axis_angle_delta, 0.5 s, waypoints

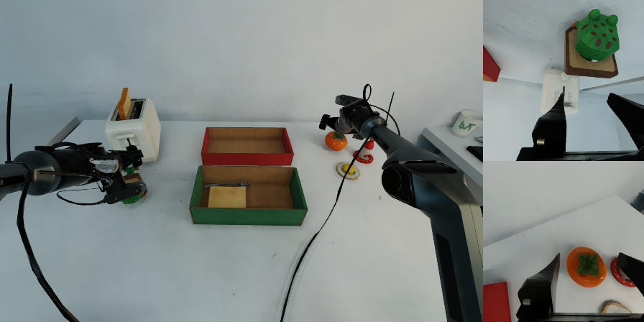R 651 -356 84, 64 -30 -71, -44 -90 -3, 99. L 419 357 126, 69 35 -64, -47 88 -3, 77. Camera 15 32 512, 73 -2 -68, -1 -100 2

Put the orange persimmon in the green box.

right position: 0.2 0.1 -4.7; rotation: -0.06 1.00 0.02 2.3; gripper: 10.0
left position: 0.0 0.1 0.0; rotation: -0.08 -0.03 1.00 0.3; gripper: 7.8
